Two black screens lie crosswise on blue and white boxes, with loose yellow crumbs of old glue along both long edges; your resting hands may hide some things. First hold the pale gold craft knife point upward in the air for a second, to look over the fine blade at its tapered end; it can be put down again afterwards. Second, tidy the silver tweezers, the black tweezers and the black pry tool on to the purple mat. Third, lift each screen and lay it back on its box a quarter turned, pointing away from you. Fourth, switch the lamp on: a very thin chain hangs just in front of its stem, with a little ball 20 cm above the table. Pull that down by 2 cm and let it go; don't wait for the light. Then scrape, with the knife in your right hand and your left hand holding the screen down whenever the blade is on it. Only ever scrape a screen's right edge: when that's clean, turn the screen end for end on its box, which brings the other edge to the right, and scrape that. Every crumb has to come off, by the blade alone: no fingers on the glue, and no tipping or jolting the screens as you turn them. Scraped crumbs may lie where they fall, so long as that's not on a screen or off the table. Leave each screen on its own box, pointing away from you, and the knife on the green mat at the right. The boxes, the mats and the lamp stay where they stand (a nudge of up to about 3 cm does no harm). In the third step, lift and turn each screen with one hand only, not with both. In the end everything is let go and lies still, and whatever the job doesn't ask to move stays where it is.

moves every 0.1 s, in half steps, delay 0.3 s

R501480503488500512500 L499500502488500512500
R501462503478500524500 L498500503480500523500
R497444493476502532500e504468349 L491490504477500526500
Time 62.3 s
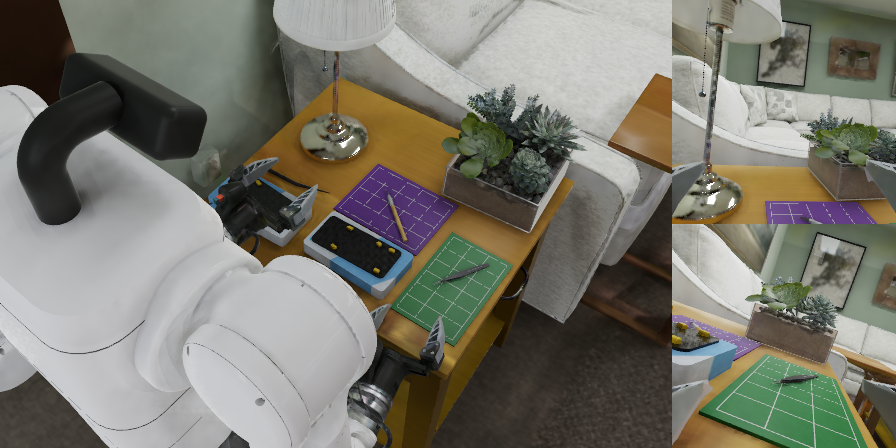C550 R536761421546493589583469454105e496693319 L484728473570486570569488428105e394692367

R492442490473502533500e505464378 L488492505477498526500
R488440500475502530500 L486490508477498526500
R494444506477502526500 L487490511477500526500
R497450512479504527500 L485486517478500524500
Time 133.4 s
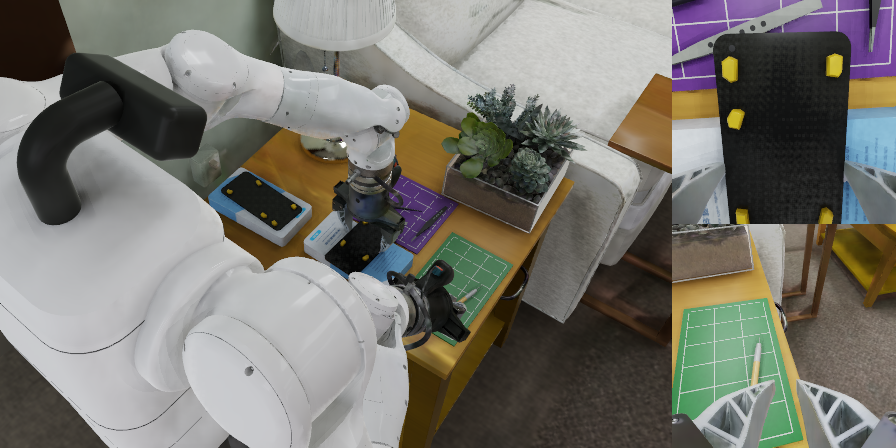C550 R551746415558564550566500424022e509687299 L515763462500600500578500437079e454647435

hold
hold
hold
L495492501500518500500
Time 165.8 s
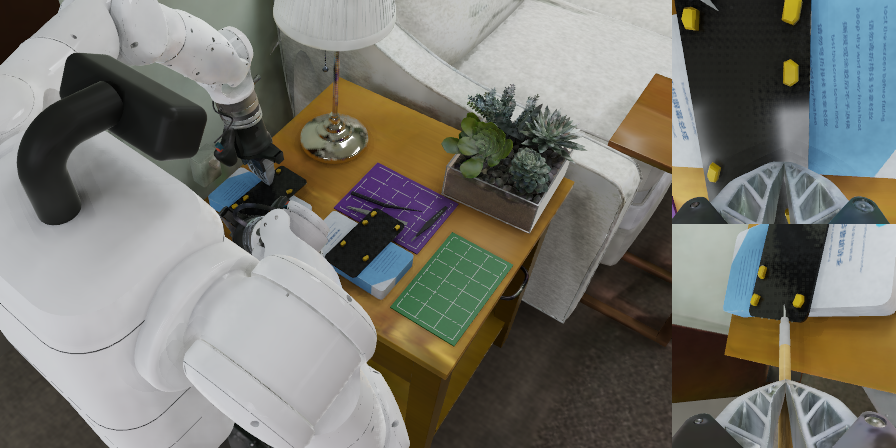C550 R456755457463571560572563469007e506690337 L467763500521598493424521562000e428637450

R536506494
R526506495
R520504493
R522504494
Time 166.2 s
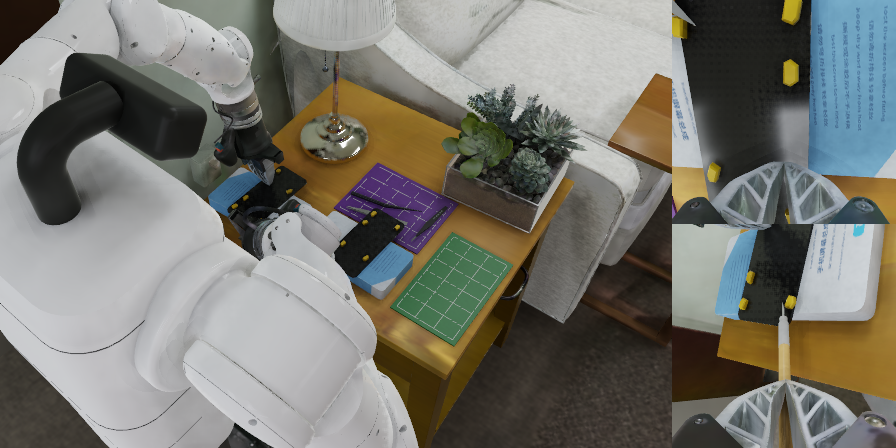C550 R461755455463571560572563469007e508690336 L467763500521598493424521562000e428637450

R514492497
R507480497
R509476528
R513484557
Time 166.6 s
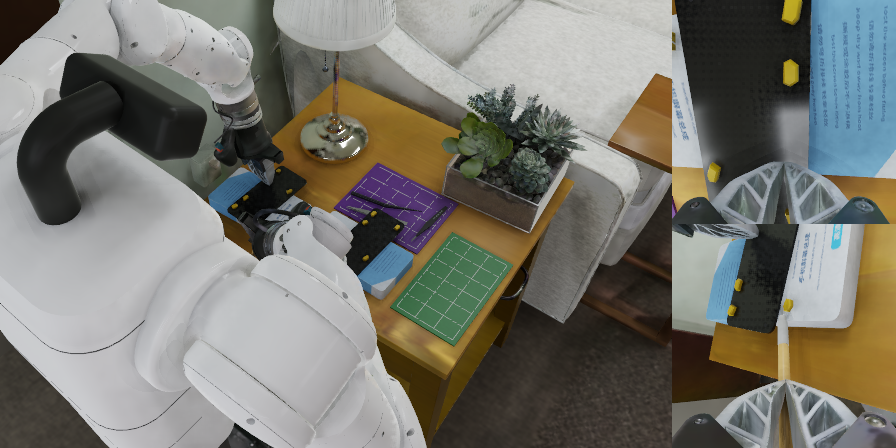C550 R465756454464572560572562469007e511689336 L467763500521598493424521562000e428637450

R520486577
R516486579
R518494578
R518498578
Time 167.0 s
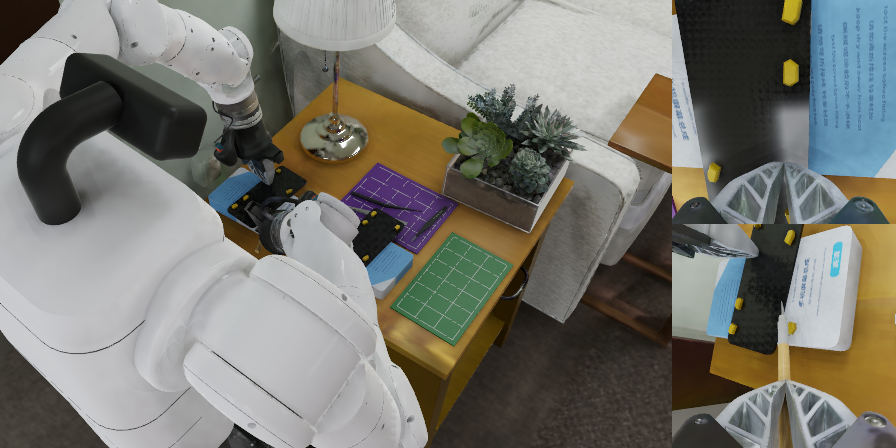C550 R468753462464572559572562469007e511687342 L467763500521598493424521562000e428637450

R511506548
R499510521
R499510502
R508504498
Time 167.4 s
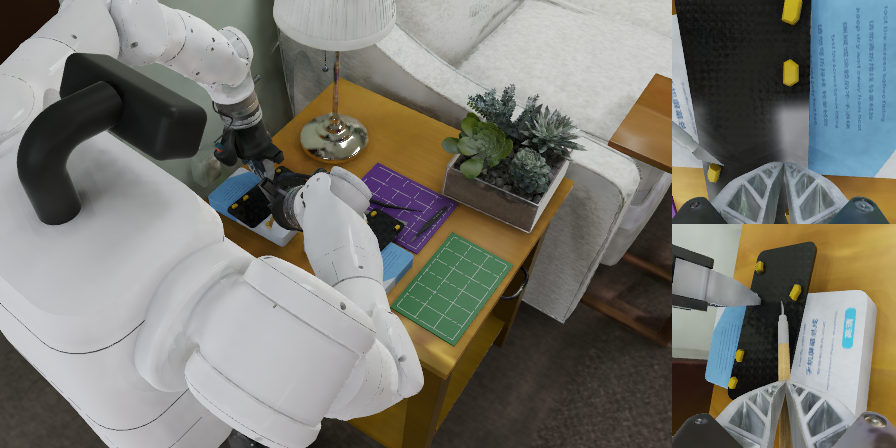C550 R472754475464571560572562469007e510683354 L467763500521598493424521562000e428637450

R524500495
R539500493
R536502494
R526502495
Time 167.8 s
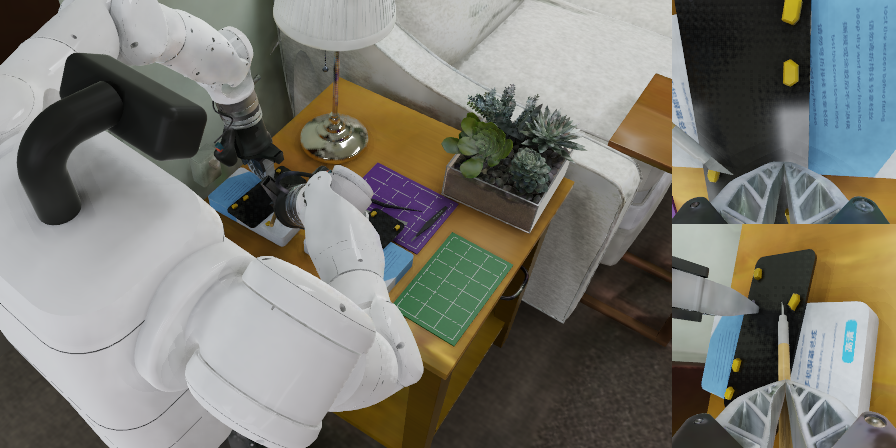C550 R474756475463571560572562469007e511682355 L467763500521598493424521562000e428637450

R519502495
R521502496
R514490497
R505478499
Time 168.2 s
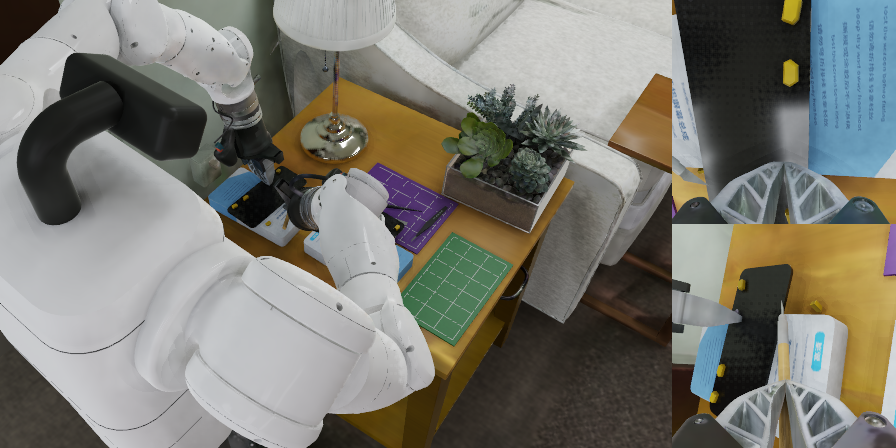C550 R479756474464571560572562469007e514682354 L467763500521598493424521562000e428637450

R475468487 Le511500497
R449470472 Le511500497
R456484476
R462488478
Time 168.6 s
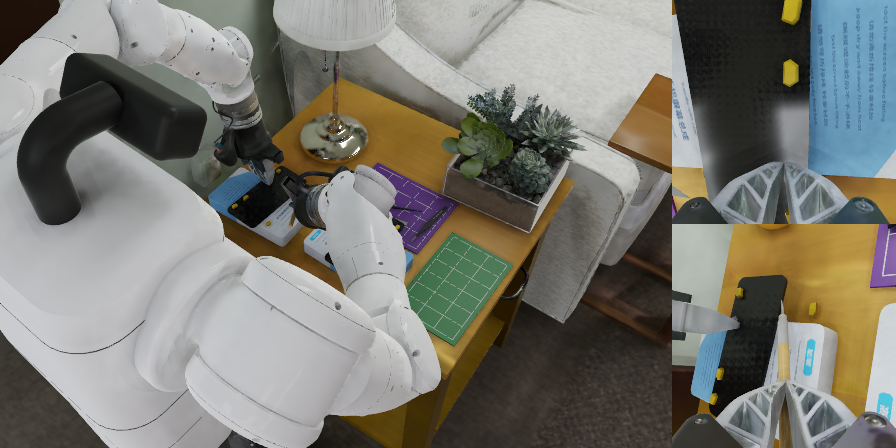C550 R481753473464572560572562469007e515682353 L467763500521598493424521562000e428637450

R465486477
R455482478
R465488481
R465474481 L498488499
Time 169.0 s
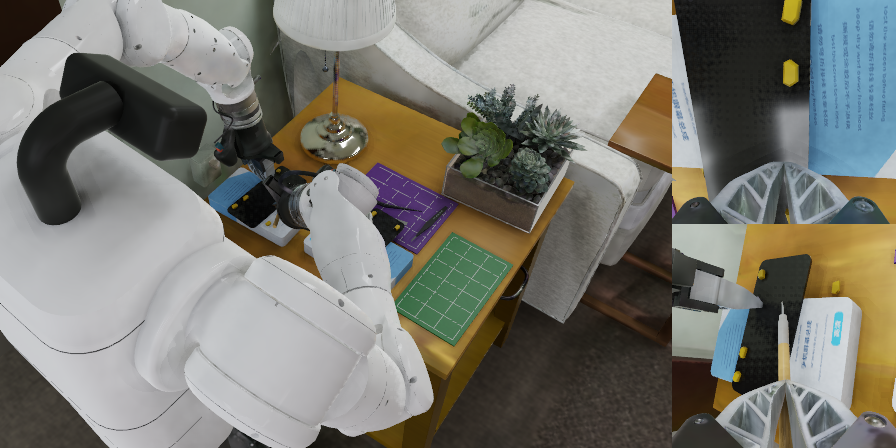C550 R474749469464572560572562469007e513685348 L467763499521598493424521562000e429636450

R461460479 L498476499
R472470488 L501478505
R486490496 L502486508
R497500498 L500496504
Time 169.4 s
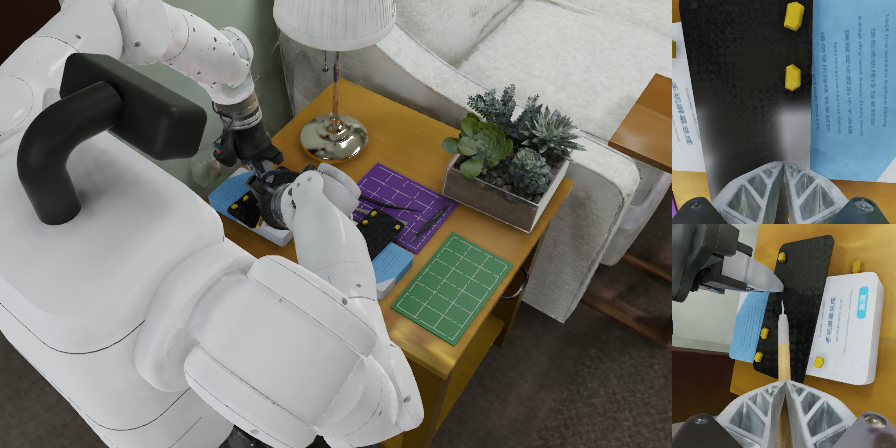C550 R467744465465572560572562469007e510687345 L466762498520598492424521562000e429635450

L499496506
L500496507
L500496507
L501496505
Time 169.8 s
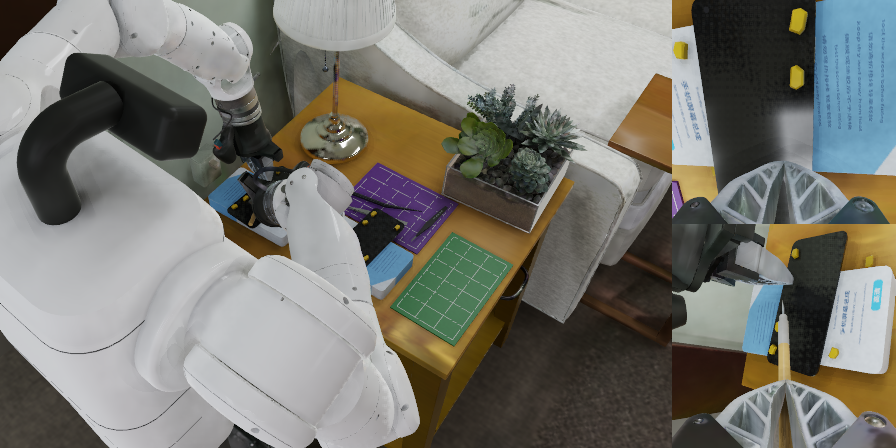C550 R465742464464572560572562469007e509688344 L466760499520598492424521562000e429633450

L501496505
hold
hold
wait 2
R509496482 L501494491502500508540
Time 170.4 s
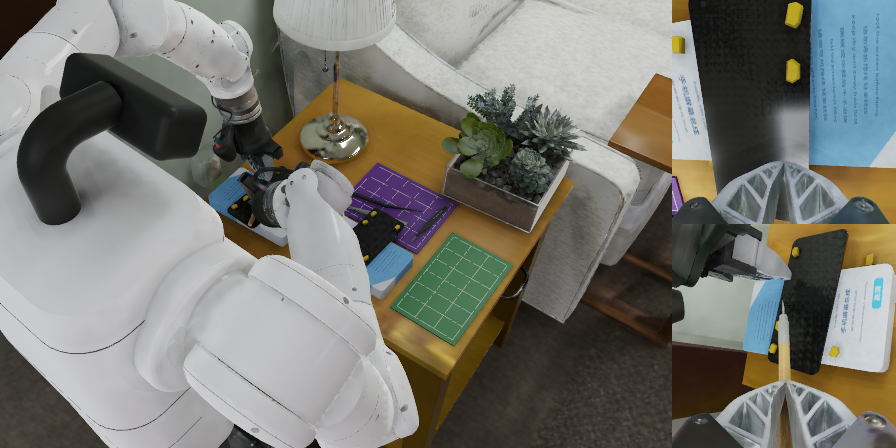C550 R465742464464572560572562469007e509688343 L467760499521598493424521562000e429632450

R520494463 L499488483505502515540
R532500447 L508486470505502515540
R534502443 L509488473505502515540
R530504450 L509492473503502511540
R520506470e526496471 L507494484501502505529
R517506475e528494477 L503500490501502505513
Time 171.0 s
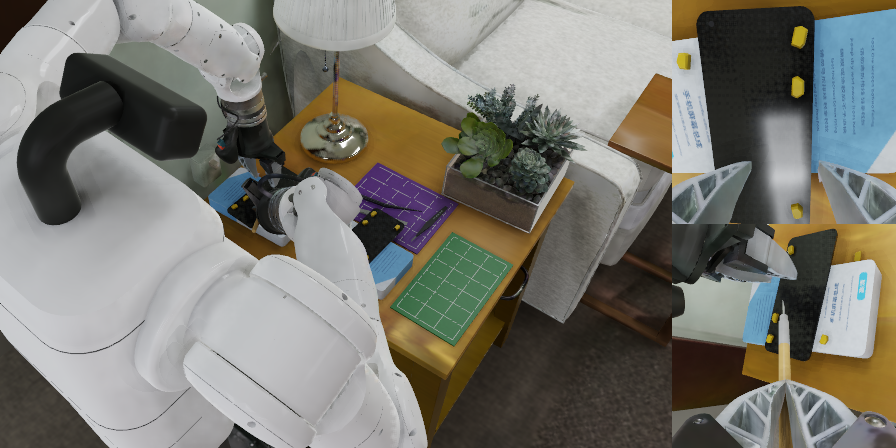C550 R468739456463571560571563470007e512689336 L466758496509600497423509563059e431626450

R519502476 L501502494503500507500
R520500477 L502502489
R515502479 L502502492502500504500
R513504482 L503500495
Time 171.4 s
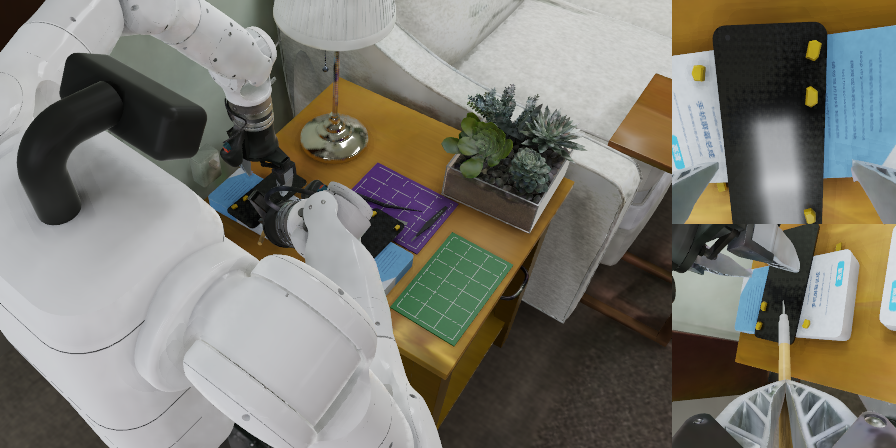C550 R471739451463571560571563470007e516688330 L466757493504600499423504563088e433624450

R511504486 L504500493501502503500
R510504487 L502500497
R507502488e521492489 L502502497501500503500
R507502488e521492489 L499502497
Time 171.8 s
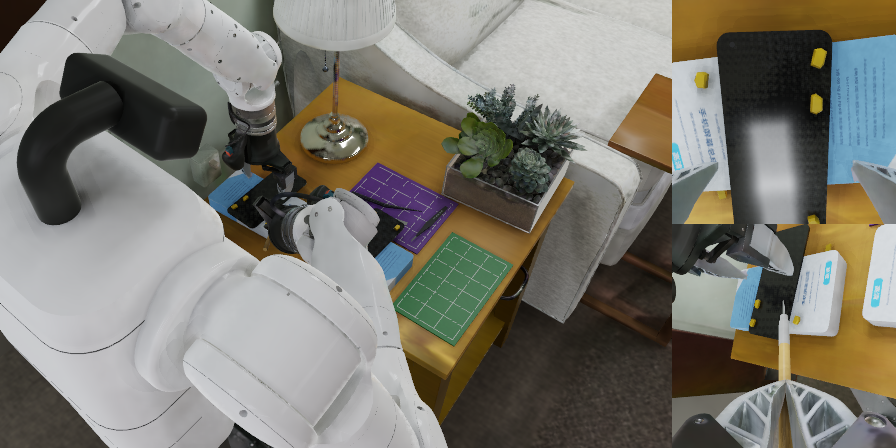C550 R473739448463571560571563469007e517688327 L467758492502600500423502563088e434623449

R511502490 L501502494500500504500
R510500494 L500502496
R505500499 L502502497
R503502499
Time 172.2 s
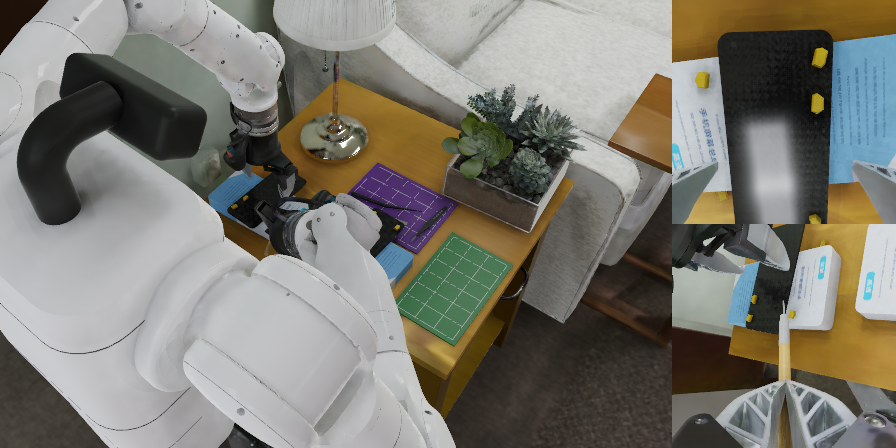C550 R474739446463571560572563469007e520687325 L467758492500600500423500563088e435623449

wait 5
L501506498
L501512498
L501510498
L503510499
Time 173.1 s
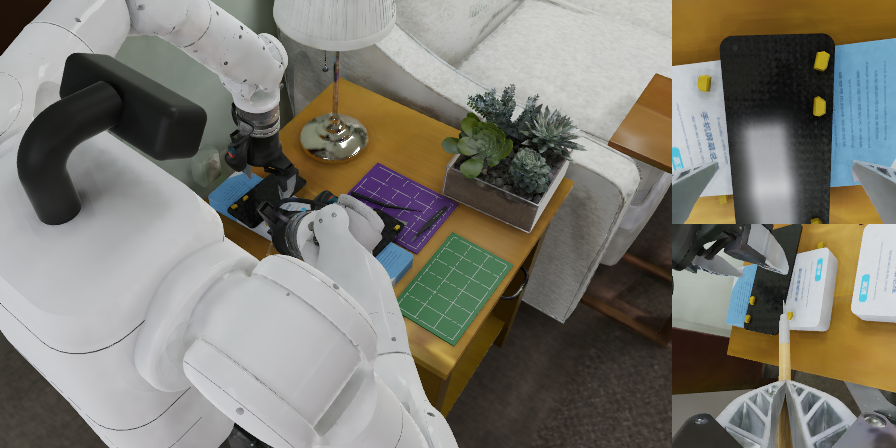C550 R475739445463571560572563469007e520687325 L467758491499600500423500564088e436624449

L502512501
L502510501
L502508501
L504510500
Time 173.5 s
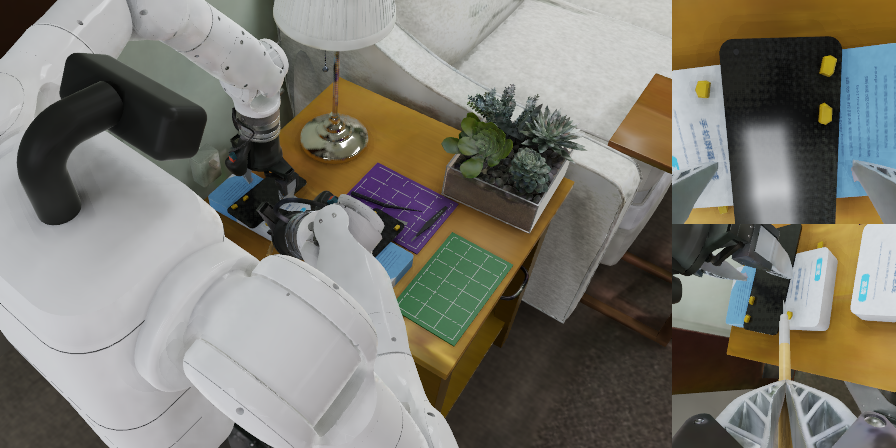C550 R475739445463571560572563469007e520687325 L467760491499600500423500564088e437625449

L503510499
L503506502
L502502504
L502502504
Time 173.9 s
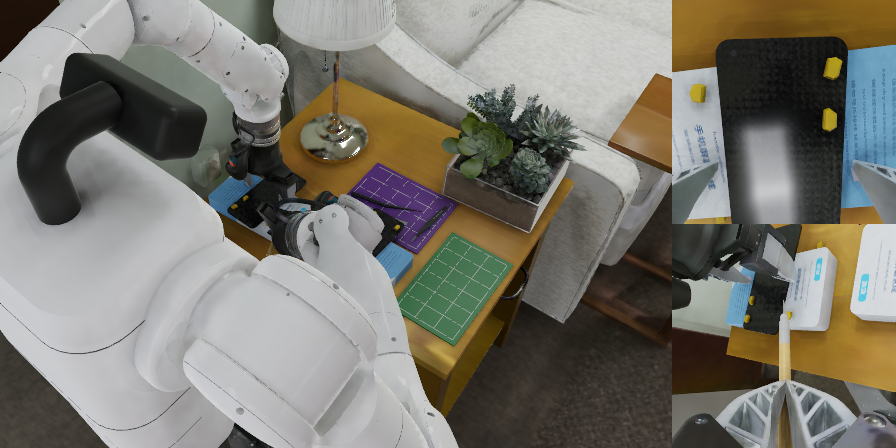C550 R475739445463571560572563469007e520687325 L467763490499600500423500564088e437627448

hold
L503502502
L500500500
hold
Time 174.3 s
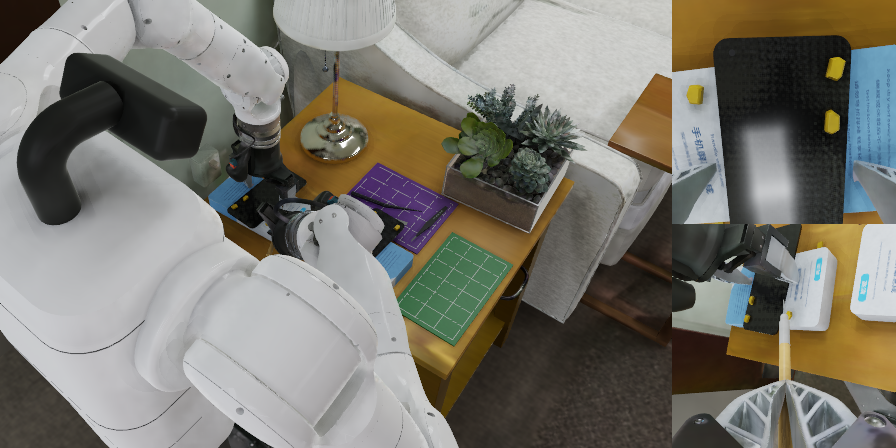C550 R475739445463571560572563469007e520687325 L467763490499600500423500564088e437628448

L500498500
hold
L498498503500500500494
L500498504500498500494
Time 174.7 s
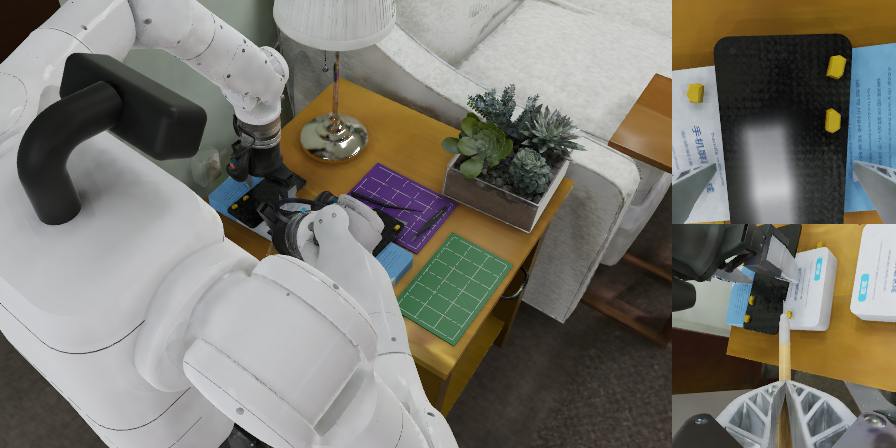C550 R475739445463571560572563469007e520687325 L467763490500600500423500564088e437628448

L500498504500498500489
L500498504500500500489
L500498504500500500489
L499498502500500500490
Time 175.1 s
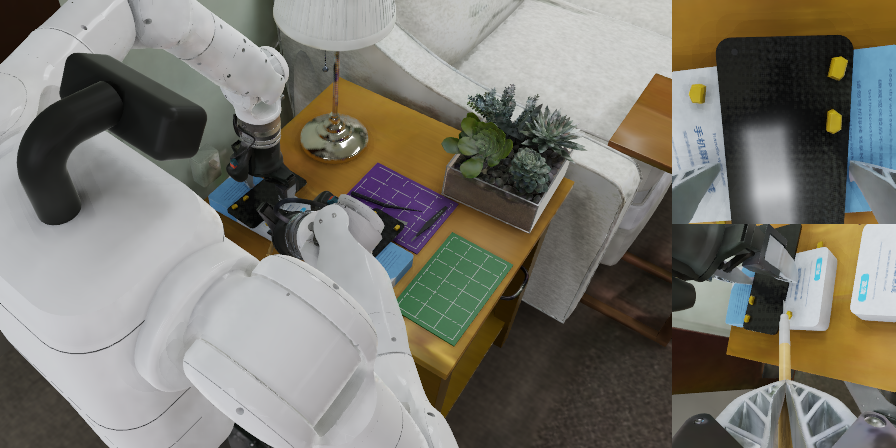C550 R475739445463571560572563469007e520687325 L467763490500600500423500563082e437628448

L499500502500500500494
L499500502500500500494
L499492502500500500494
L500486500500500500504
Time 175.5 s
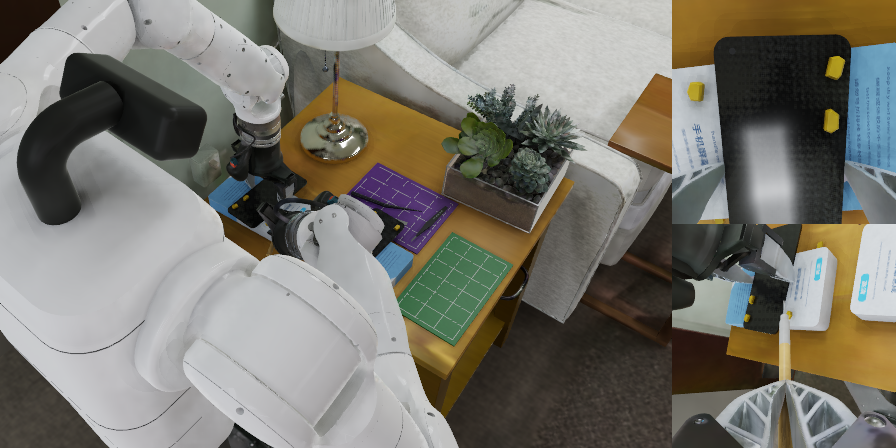C550 R475739445463571560572563469007e520687325 L467763490500600500422500563075e437628448

L494478510
L487474518
L491482515502488501500
L499492506502474501500
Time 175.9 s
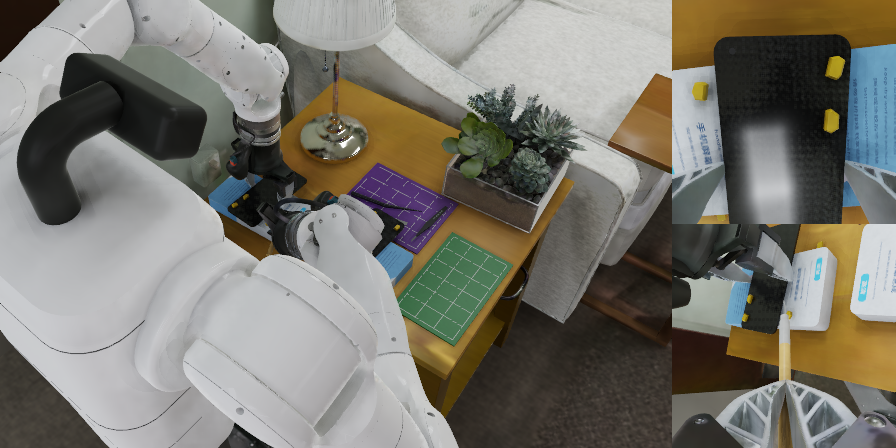C550 R475739445463571560572563469007e520687325 L467761491500600499423500563075e436626449

L502498497500460500500
L502500497499448497500
L502500501501436498500
L500500500500430500500
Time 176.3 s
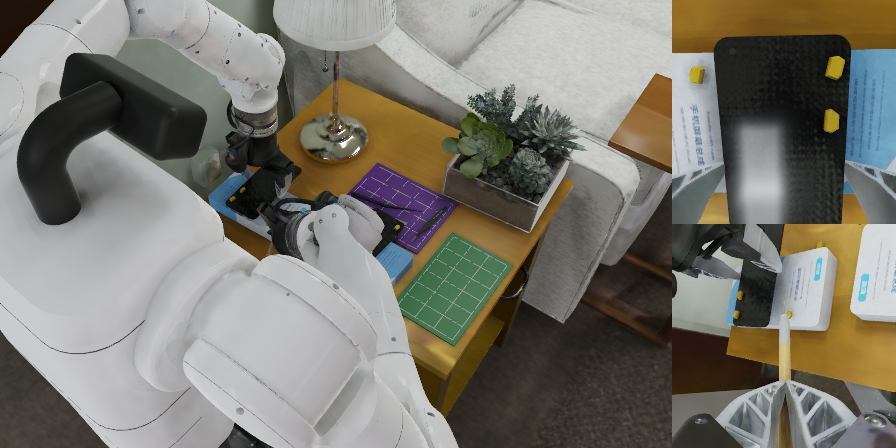C550 R475739445463571560572563469007e520687325 L465759493499600500412499548075e435625449

L501502498500428500500
L500500500500426500500e475514506
L500500500500428500500e473516507
L505500499499426497500
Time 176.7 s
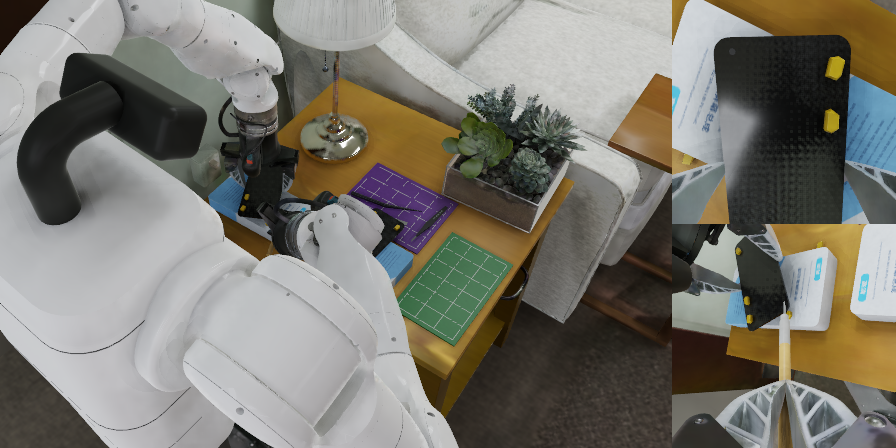C550 R475739445463571560572563469007e520687325 L465759493500600500400500499075e432626450

L504502498498426499500
L500502500500426500500
L500500500500426500500
L499500497500426500500
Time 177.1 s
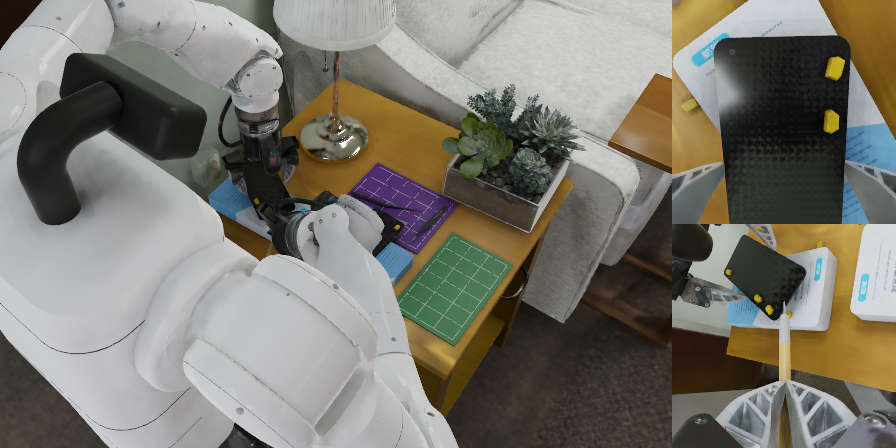C550 R475739445463571560572563469007e520687325 L466759493500600500416500446075e428628451

L501502498500426500500
L501502498498426499500e473522503
L500500500498428499500e471524501
L504502498499426497500
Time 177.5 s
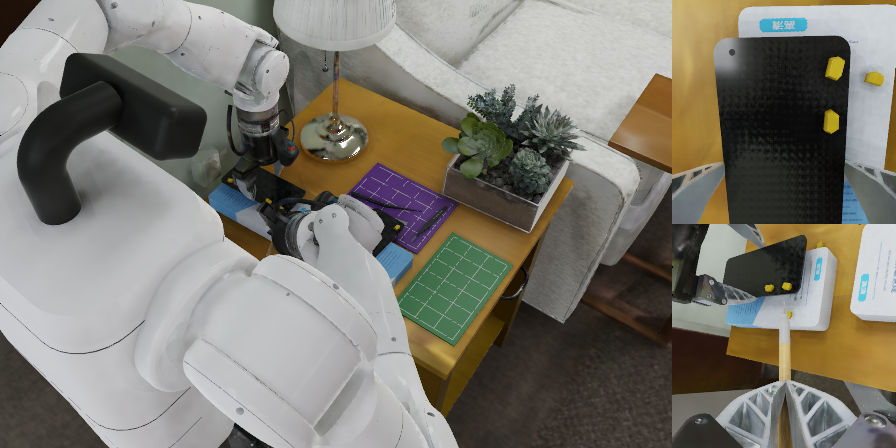C550 R475739445463571560572563469007e520687325 L465759493499600500451500413075e426630451

L504502498501426498500
L502502497500426500500
L501502494498426499500
L500502496498426499500
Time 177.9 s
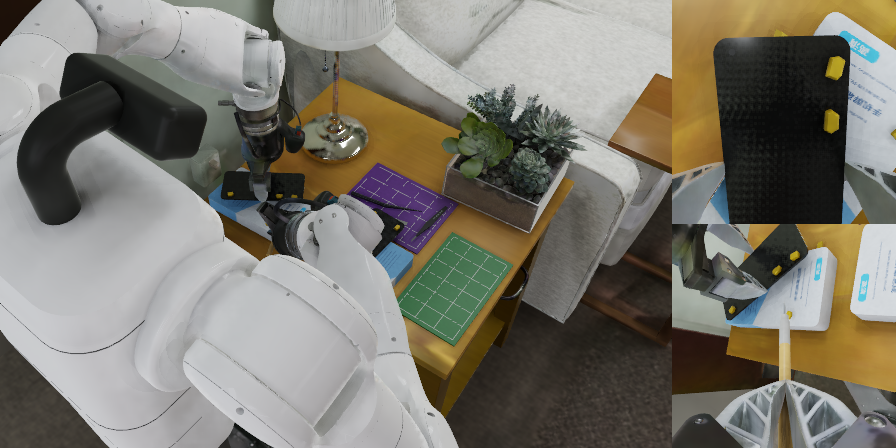C550 R475739445463571560572563469007e520687325 L465759493500600501511501401075e421635451

L498502496498434499500
L501504494498442499500
L500504496498456499500
L499502495498468499500e503494502
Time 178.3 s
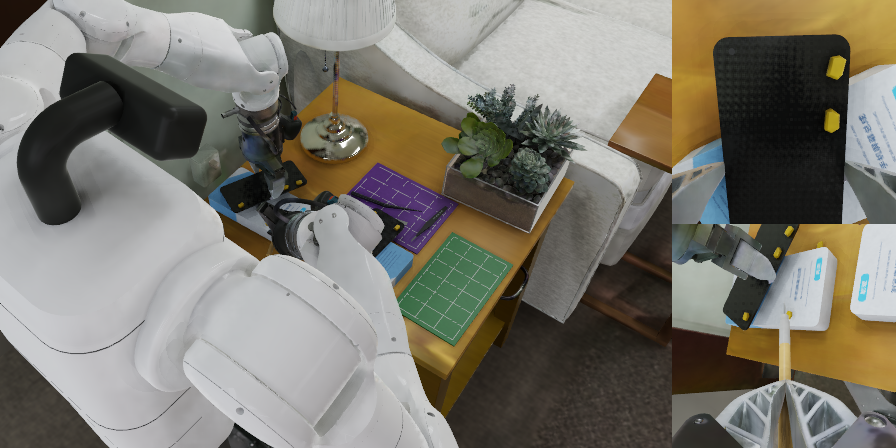C550 R475739445463571560572563469007e520687325 L466759493500600501560501420075e416640451

L498508499500484500500e512488503
L496510507
L503512502
L499514502
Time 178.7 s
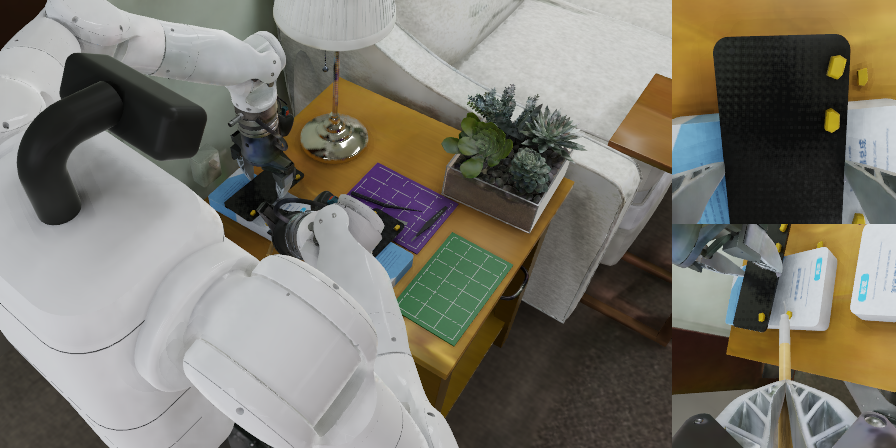C550 R475739445463571560572563469007e520687325 L465760492500600500578500437075e415642450

L498516499
L498512499e516494500
L501508498e518488501
L497500505
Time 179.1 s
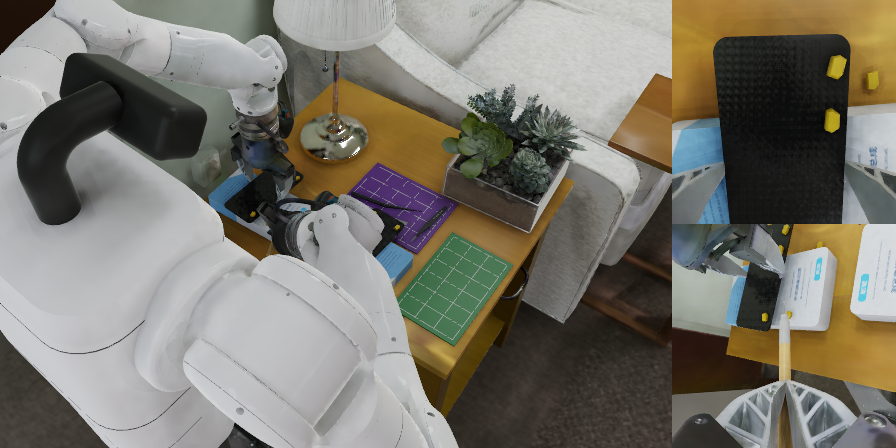C550 R475739445463571560572563469007e520687325 L465762493500600500578500437075e417642450

hold
hold
hold
hold
